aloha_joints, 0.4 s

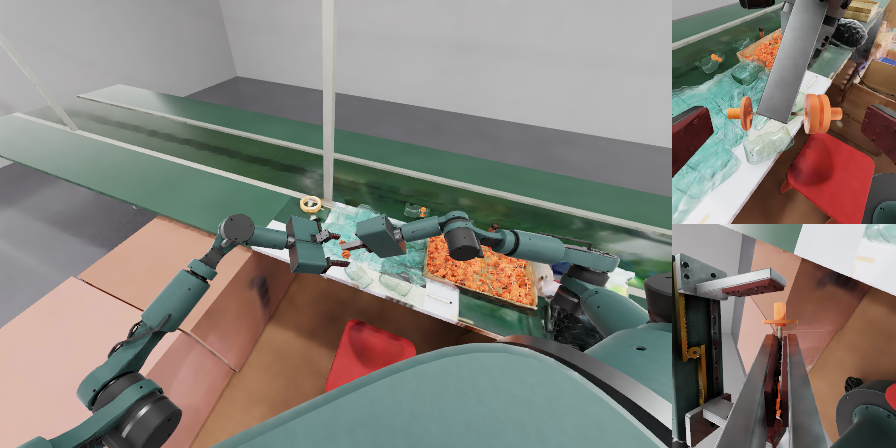R joints 141 -43 27 115 59 -37 -102, 506 -208 262, 43 73 -54, -7 -57 -82, 1. L joints -128 -121 131 -61 -48 63 54, 505 -186 261, -11 -88 -47, -99 13 0, 86. Base. Head -21 47. Camera 158 -23 769, 63 -27 -73, -36 -93 3
[-2.236, -2.113, 2.278, -1.062, -0.840, 1.096, 0.936, 1.00, 2.453, -0.756, 0.469, 2.014, 1.028, -0.651, -1.787, 0.01, 0.000, 0.000, 0.000, -0.365, 0.821]

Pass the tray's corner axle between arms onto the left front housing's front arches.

[-2.242, -2.127, 2.276, -1.030, -0.840, 1.080, 0.947, 1.00, 2.453, -0.756, 0.469, 2.014, 1.028, -0.651, -1.787, 0.00, 0.000, 0.000, 0.000, -0.363, 0.818]
